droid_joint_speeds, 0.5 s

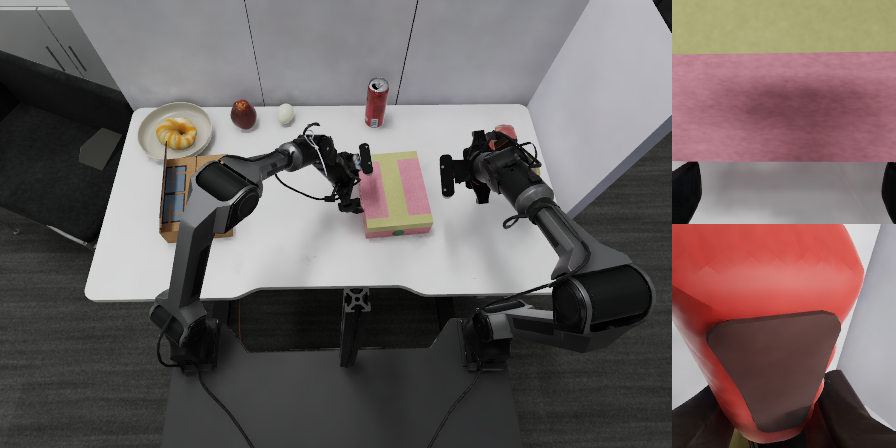R joints 13 72 -49 -19 37 -71, 324 -285 207, 58 -8 -81, 81 11 57, 31. L joints -39 126 -90 -27 41 66, 355 -44 58, 6 -44 -90, -100 -10 -2, 99. Camera -187 14 934, 46 -1 -89, 0 -100 1

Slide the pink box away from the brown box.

[-0.05, 0.07, -0.03, -0.03, 0.07, -0.45, 1.00, -0.17, 0.26, -0.51, 0.14, 0.18, -0.28, 0.00]
